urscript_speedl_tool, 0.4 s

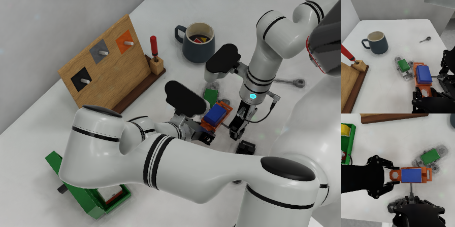R 161 1012 526, -10 99 -13, 62 16 77, 20. L 79 1012 532, 36 82 45, 78 0 -62, 32. Camera 1079, 0 87 50, 100 0 0

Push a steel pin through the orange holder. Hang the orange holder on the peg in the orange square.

speedl(in_tool([0.045, 0.001, 0.000, 0.00, 0.00, 0.00]), a=5) # right
rq_move(219) # right
speedl(in_tool([0.001, 0.001, 0.000, 0.00, 0.00, 0.00]), a=5) # left
rq_move(171) # left
